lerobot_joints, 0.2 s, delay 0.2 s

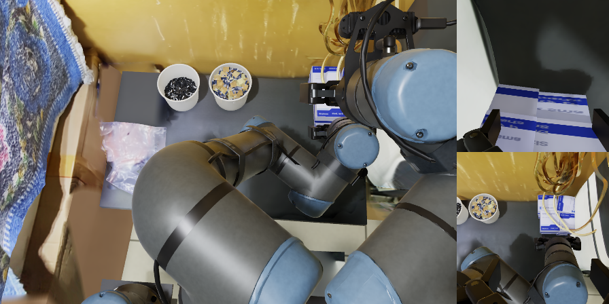R joints -41 -55 -111 -86 70 42, 371 -143 442, 46 0 -89, 4 -100 2, 88. L joints -127 -121 -114 -9 102 141, 474 -216 54, 47 -9 -88, -5 99 -12, 87. Camera 69 -3 1028, 32 5 -95, 8 -100 -3
{"right_j1.pos": -41.3, "right_j2.pos": -54.6, "right_j3.pos": -110.6, "right_j4.pos": -85.8, "right_j5.pos": 70.0, "right_j6.pos": 41.9, "right_grip.pos": 100, "left_j1.pos": -126.9, "left_j2.pos": -120.8, "left_j3.pos": -114.4, "left_j4.pos": -8.8, "left_j5.pos": 102.1, "left_j6.pos": 141.0, "left_grip.pos": 100}

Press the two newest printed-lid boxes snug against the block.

{"right_j1.pos": -41.3, "right_j2.pos": -54.6, "right_j3.pos": -110.6, "right_j4.pos": -85.8, "right_j5.pos": 70.0, "right_j6.pos": 41.9, "right_grip.pos": 100, "left_j1.pos": -126.9, "left_j2.pos": -121.0, "left_j3.pos": -114.2, "left_j4.pos": -8.4, "left_j5.pos": 102.2, "left_j6.pos": 141.0, "left_grip.pos": 99}
